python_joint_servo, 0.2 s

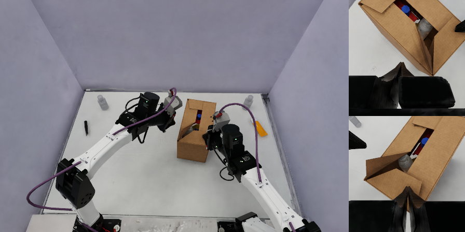R joints 22 67 51 -9 -7 11, 337 -145 217, 80 43 -42, 37 -90 -21, 0. L joints -34 102 94 -27 20 13, 394 -13 230, 46 -70 -54, -84 -55 1, 0. Camera -86 -35 980, 56 2 -83, 2 -100 -1
right.servo_j([0.389, 1.167, 0.883, -0.155, -0.114, 0.189])
right.gripper.move(0.000)
left.servo_j([-0.597, 1.786, 1.644, -0.465, 0.344, 0.223])
left.gripper.move(0.000)

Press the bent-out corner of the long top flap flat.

right.servo_j([0.299, 1.266, 0.951, -0.256, -0.320, 0.170])
left.servo_j([-0.597, 1.779, 1.638, -0.455, 0.345, 0.223])
